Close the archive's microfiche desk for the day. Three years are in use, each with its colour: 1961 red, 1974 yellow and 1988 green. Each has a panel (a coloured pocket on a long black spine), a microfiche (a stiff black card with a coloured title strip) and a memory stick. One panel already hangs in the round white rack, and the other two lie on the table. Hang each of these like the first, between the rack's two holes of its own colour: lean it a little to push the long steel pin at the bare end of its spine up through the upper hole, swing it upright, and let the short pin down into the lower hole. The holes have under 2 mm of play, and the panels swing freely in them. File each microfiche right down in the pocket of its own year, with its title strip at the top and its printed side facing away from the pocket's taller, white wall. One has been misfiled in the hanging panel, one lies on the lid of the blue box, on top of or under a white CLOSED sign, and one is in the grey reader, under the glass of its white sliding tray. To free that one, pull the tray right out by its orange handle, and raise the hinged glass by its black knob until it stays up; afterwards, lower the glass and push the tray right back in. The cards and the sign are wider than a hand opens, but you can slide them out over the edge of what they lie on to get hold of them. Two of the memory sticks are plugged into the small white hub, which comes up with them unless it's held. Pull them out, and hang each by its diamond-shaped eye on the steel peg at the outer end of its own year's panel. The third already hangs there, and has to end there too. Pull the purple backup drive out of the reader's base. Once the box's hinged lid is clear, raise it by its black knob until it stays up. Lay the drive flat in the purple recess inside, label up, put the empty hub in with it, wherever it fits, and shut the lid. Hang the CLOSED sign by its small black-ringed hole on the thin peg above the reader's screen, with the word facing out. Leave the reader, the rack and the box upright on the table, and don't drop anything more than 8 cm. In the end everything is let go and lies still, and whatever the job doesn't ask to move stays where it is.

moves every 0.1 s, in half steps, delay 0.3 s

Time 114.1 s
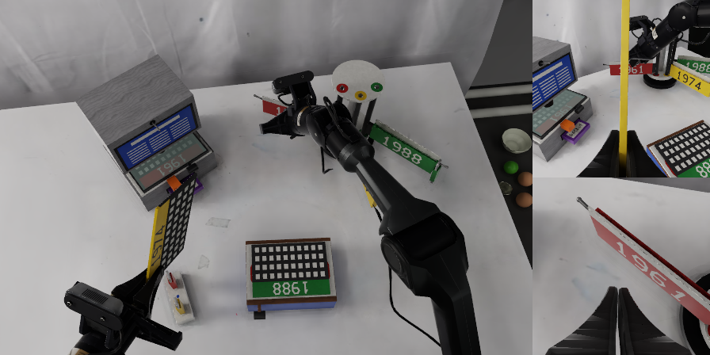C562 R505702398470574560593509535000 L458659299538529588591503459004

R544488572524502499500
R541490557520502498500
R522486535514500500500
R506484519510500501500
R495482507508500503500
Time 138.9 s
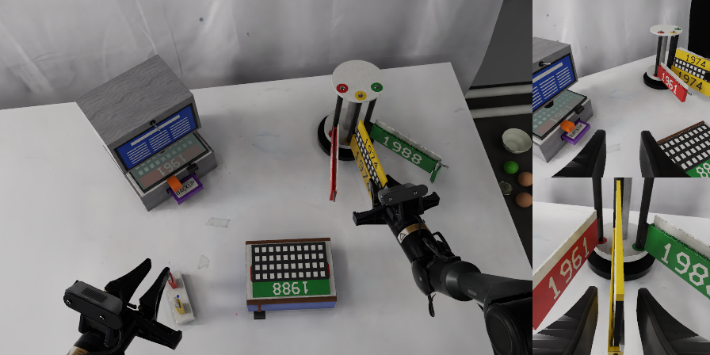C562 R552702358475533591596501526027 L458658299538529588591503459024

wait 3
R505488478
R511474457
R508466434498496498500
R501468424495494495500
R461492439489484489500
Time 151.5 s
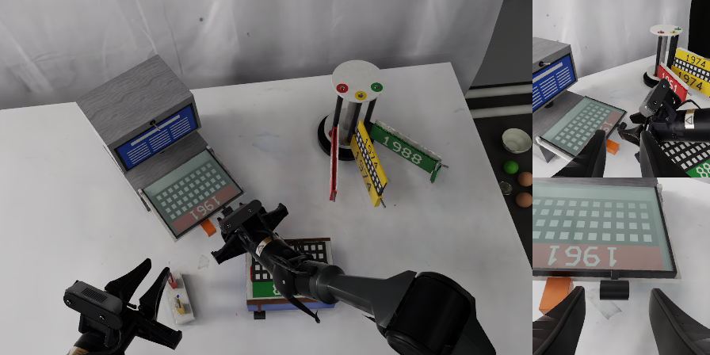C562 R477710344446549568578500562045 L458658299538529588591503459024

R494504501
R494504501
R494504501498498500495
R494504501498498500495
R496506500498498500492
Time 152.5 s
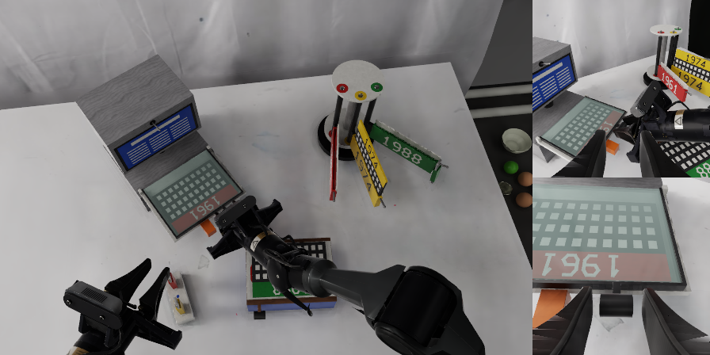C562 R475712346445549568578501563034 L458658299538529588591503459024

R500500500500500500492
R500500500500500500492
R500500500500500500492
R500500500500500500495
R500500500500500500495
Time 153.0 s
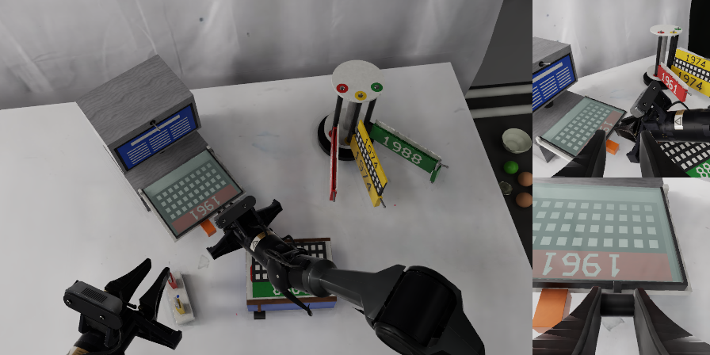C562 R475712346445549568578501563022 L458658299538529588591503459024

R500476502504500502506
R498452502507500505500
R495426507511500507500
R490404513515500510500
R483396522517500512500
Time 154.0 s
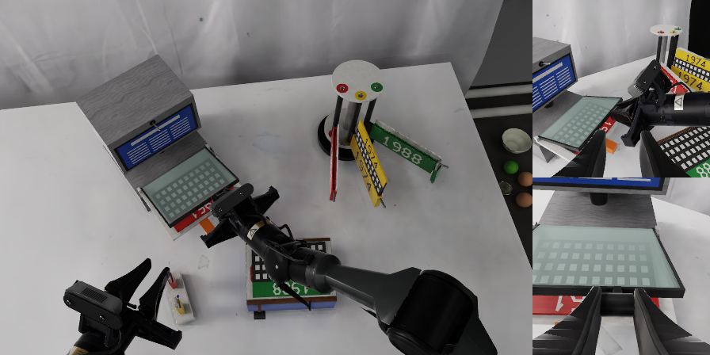C562 R473700348443543570578501563022 L458658299538529588591503459024

R464422546515500512500
R462430548515500512500
R457438553515500510500
R455442555513500510500
R457454553513500510500
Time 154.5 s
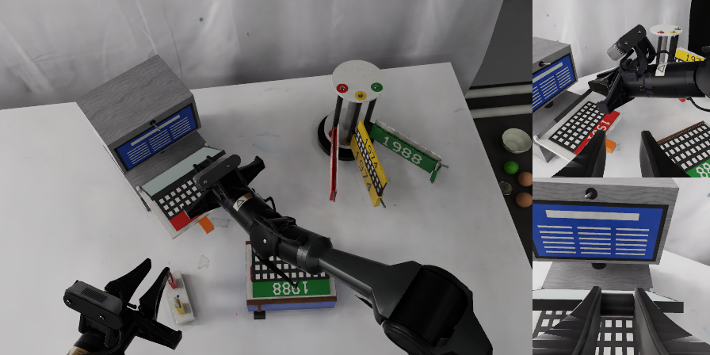C562 R466684357440531574578501563022 L458658299538529588591503459024

R460462552511500509500
R467472542509500507500
R472478533507500505500
R484484518505500505500
R493488507
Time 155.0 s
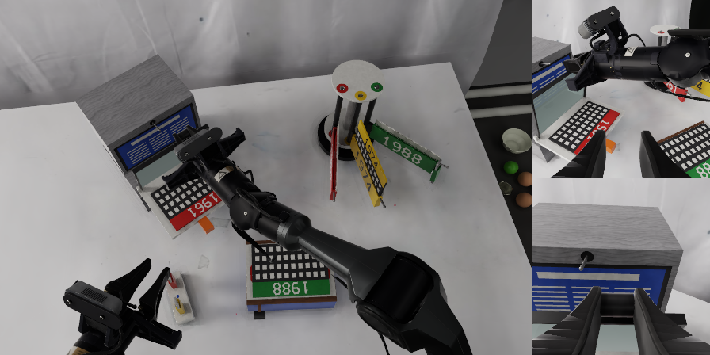C562 R456675370438520576578501563022 L458658299538529588591503459024

R498490500
R498490500
R498490500
R498490500
R500490498
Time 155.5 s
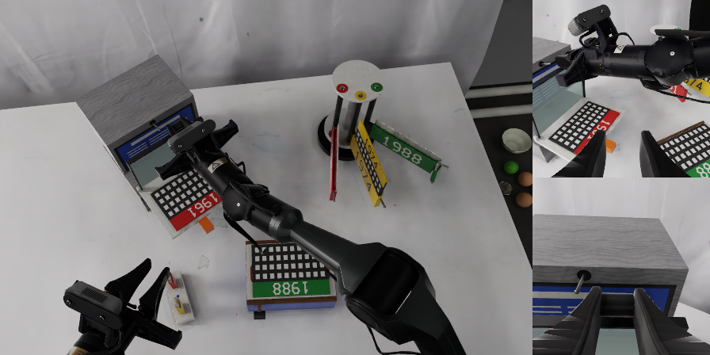C562 R454674373438517577578500563022 L458658299538529588591503459024

R500490498
R500492498
R500492498
R500492498
R500492498
R500492498
R500494500
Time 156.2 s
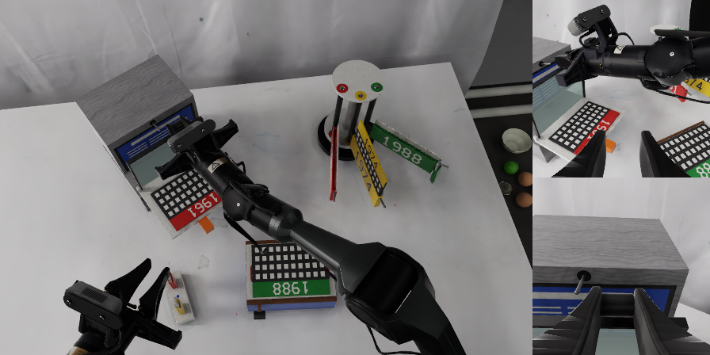C562 R453674373438517577578501563022 L458658299538529588591503459024

R500494500
R500494498
R500494500
R500494500
R500494500
R500494498
R500496500
R500496500
R500494500
R500496500
R500496500500500500514
R500496500500500500512
R500500500500500500507
R500520502
R498530502494500497500
R498528502495500495500
R498526500
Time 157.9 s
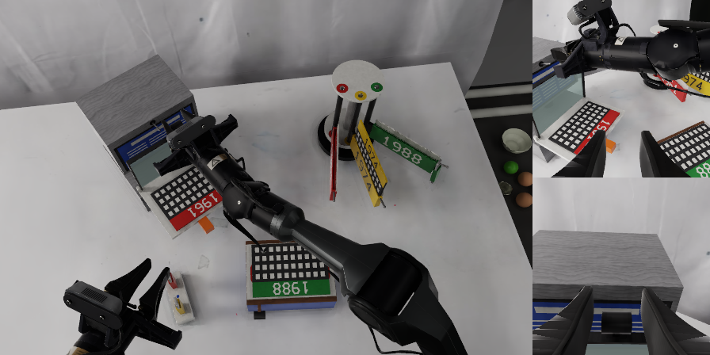C562 R454669373438513577578500563034 L458658299538529588591503459024

R500520500
R498512498
R498508498
R498506498
R498504498
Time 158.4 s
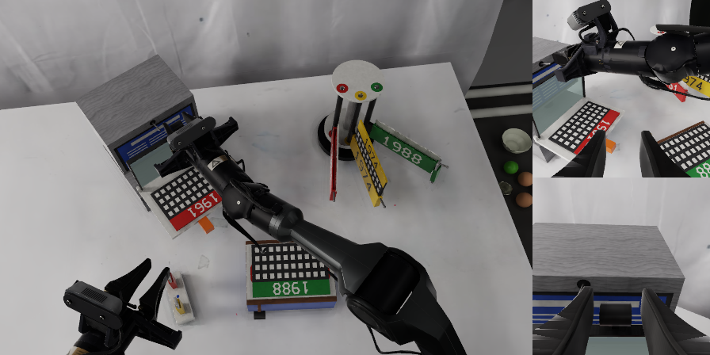C562 R454672373438515577578501562034 L458658299538529588591503459024

hold
hold
hold
hold
R514488482
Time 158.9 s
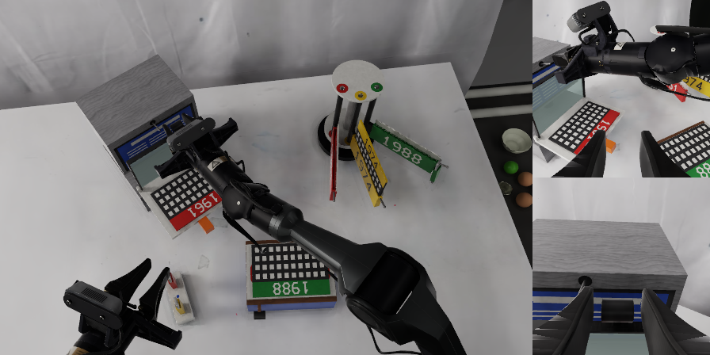C562 R453673373438516577578500563034 L458658299538529588591503459024

R529476461
R551460446500498500500
R564442441500498502500
R594440439496496500500 L504508515496502516475
R620448438488494497500 L509516529492506531475
R641458436485494494500 L516532554487512557489
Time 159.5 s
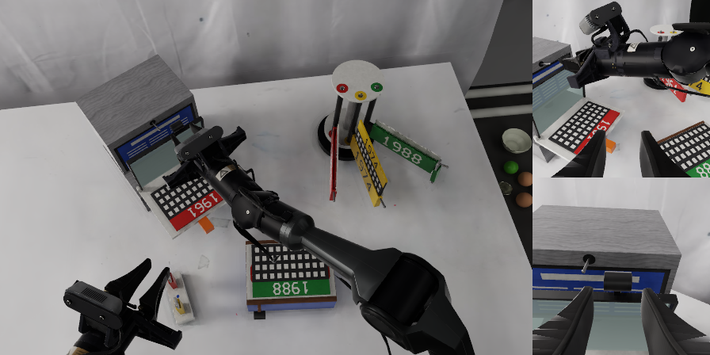C562 R459673366437521575577500564034 L458658299538529588591503459024

R649462435485496492500 L518542571483518574500
R671466420487502492500 L518550581484522585500
R691468406487506492500 L518552583484526585500
R663474419491510495500 L518552585484530583500
R624480439494510497500 L518552585484532583500
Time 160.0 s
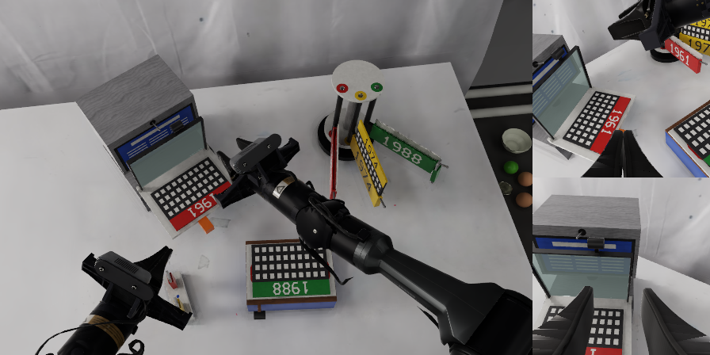C562 R484664352436530570574503567034 L460663308533546583584526452000

R616486442500514498500 L518556587484534581500
R631488433502518498500 L516554587486536579500
R644486429506522501500 L515554589486536579500
R644486427510526503500 L515556589487538577500
R635488430514528504500 L515556590487540577500
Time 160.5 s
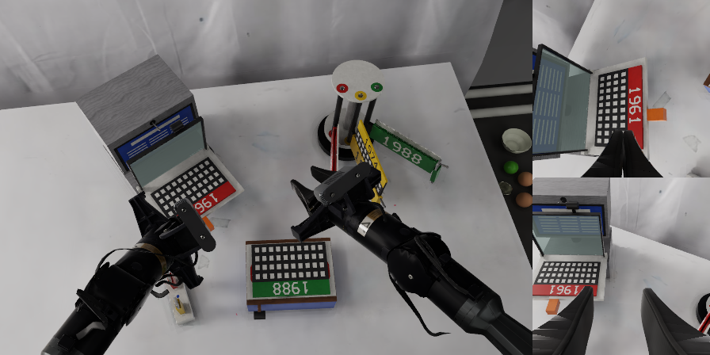C562 R512660337440536571577504564034 L464673325518568571551555434000

R627490433514530504500 L515556592487540575500
R599494452514526504500 L515556590487540575500
R573496465512520503500 L513558590487540575500
R542494483508512503500 L513558588489540575500
R521498494504506500500 L511558588489540575500
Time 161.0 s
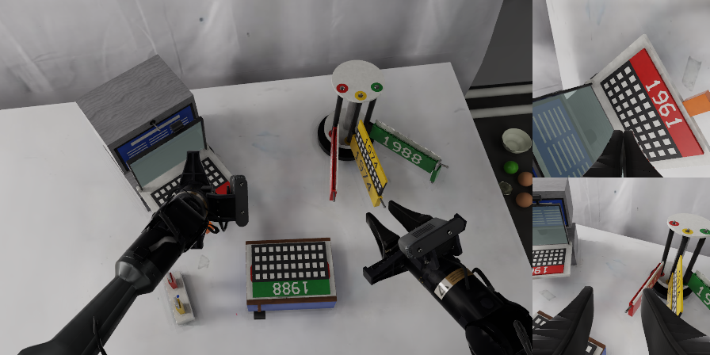C562 R542657320453529583587501549034 L468686346496579561494561421000

R508496499 L512556584489538571500
R504496500 L509552578490536567500
R504494500 L505540557492526553500
R504494500 L503528541495520542500
R504496500 L500512520497510526500
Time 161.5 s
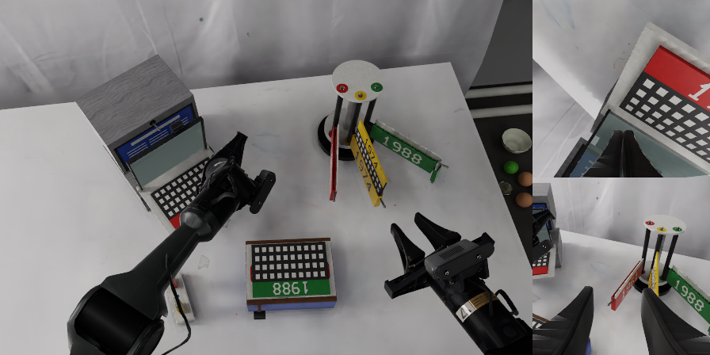C562 R549657316458525587590500543034 L471699365476577559446540426000

R502496500 L497502508498504516500
L496498500499500508500
L498498498499500506500
hold
hold
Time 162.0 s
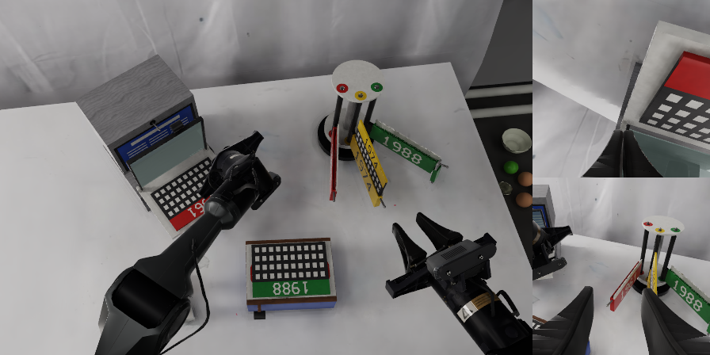C562 R549657316459525588590500543034 L473704372469573560431526432000

hold
hold
hold
hold
hold
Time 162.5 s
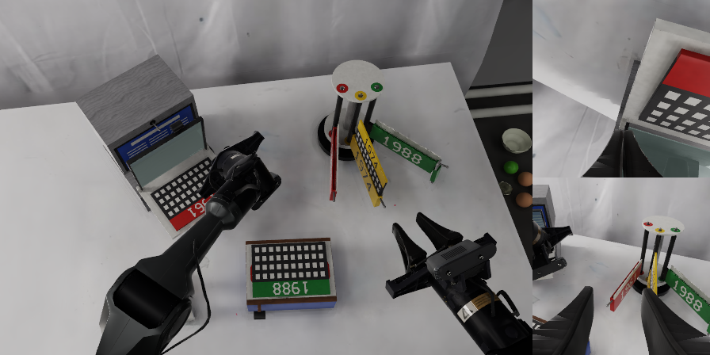C562 R549657316459525588590500543034 L472704372467573560431525432000

L500522500
L502544500500498502500
L502554500
L504554500
L504534500
L504516500
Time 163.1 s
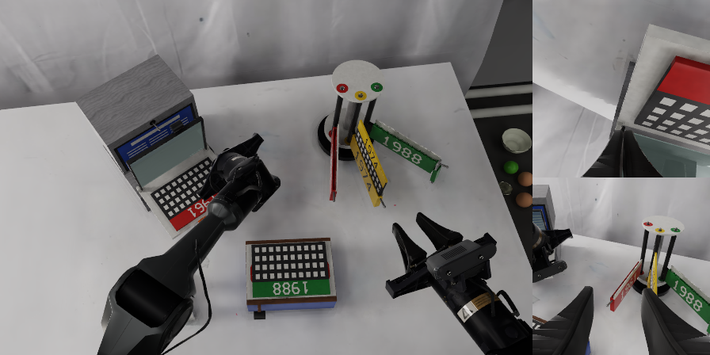C562 R549657316459525588590500543034 L472707371465572560431523432000

L502506500
L502506500
L495508493
L486508486
L475510477
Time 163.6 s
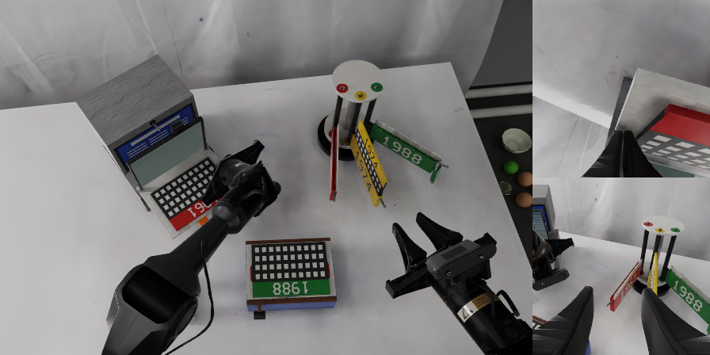C562 R549657316459525588590500543034 L472711371464572559431522431000

L469510472
L461510469
L455510468
L452510468
L451510470
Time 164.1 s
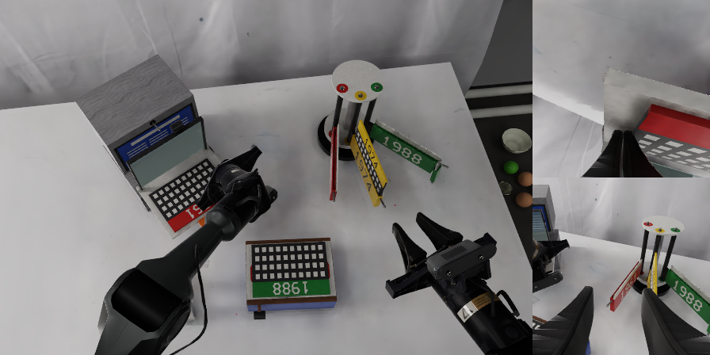C562 R549656316459525588590500543034 L470711369467572561429524434000

L453510470
L457510473
L468510480
L479510487
L487486494496498500500
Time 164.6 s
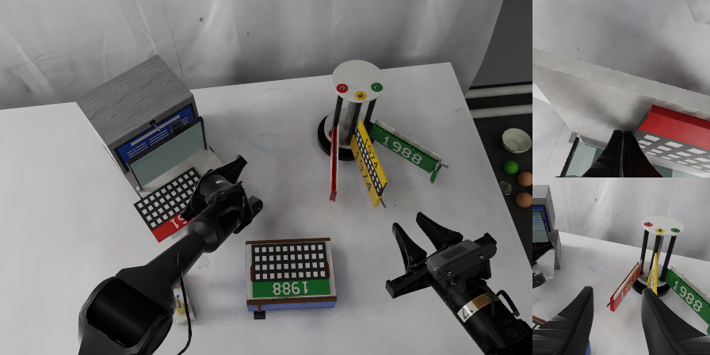C562 R549656316459525588590500543034 L463711363467572561429524434000

L488462499498500500500
L470452498502514496500
L456444501511526491500
L437454490518542484540
L430468479521554480540
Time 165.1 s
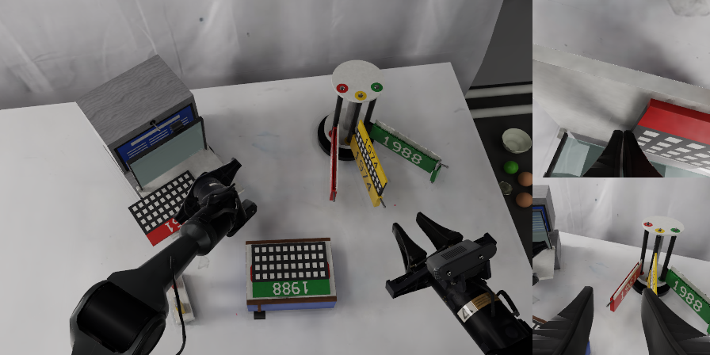C562 R549656316459525588590500543034 L460710361467572561428523434000

L434476460523558473540
L444480449524556467540
L445476437523544457535
L440472430522532448520
L443478421517520440506
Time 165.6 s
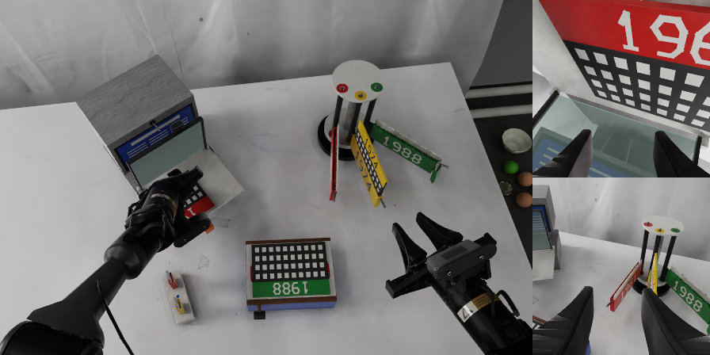C562 R549656316459525588590500543034 L446703357496567574417539460051

L452486416512512433500
L478500415503508426500
L496508419499506421500
L511512425493504423500
L521518430491502424500
